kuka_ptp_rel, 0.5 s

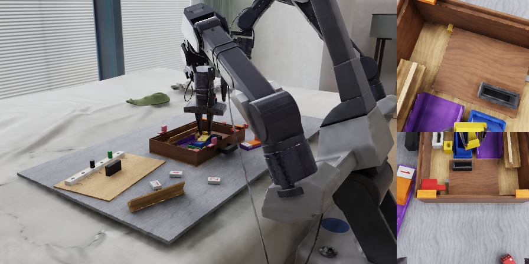R joints 26 109 -81 35 0 -65, 343 -158 130, -2 20 -98, 100 -3 -2, 94. L joints -43 135 -111 38 12 35, 356 6 62, 6 -16 -99, -95 -31 -1, 19. Camera -256 941 436, 54 -78 -32, -82 -57 0

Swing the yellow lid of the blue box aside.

R: GRIP(94.6)
L: PTP_REL {A1 0.67, A2 -0.43, A3 0.56, A4 -1.76, A5 2.67, A6 -18.76}
L: GRIP(0.0)
